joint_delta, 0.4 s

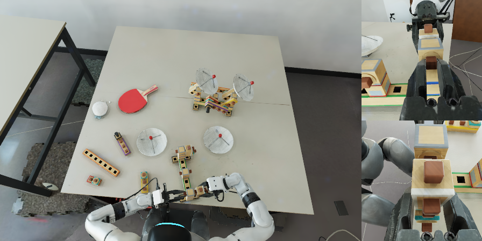R joints -57 -69 78 11 55 -23 71, 224 -98 105, -23 83 -51, 96 27 0, 31. L joints -33 59 -73 -18 -47 -25 -13, 204 -25 129, 25 -97 -1, -97 -25 0, 13. Camera 65 -12 1050, 47 2 -88, 6 -100 1

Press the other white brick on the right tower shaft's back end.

R499501501491498505493469 L500500500500500500500487
